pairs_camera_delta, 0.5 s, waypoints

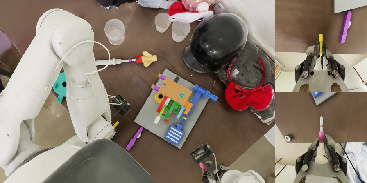R 241 277 1157, -26 -1 97, 82 -53 22, 12. L -102 145 1209, 11 16 98, 74 64 -19, 7. Camera 1264, 0 -17 -98

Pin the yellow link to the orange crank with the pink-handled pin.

R: position x=-127 y=-78 z=-111 rotation rx=-8.9 ry=-21.9 rz=+16.0 grip=-12 | L: position x=+24 y=-49 z=-19 rotation rx=+11.5 ry=+30.5 rz=+5.5 grip=-7
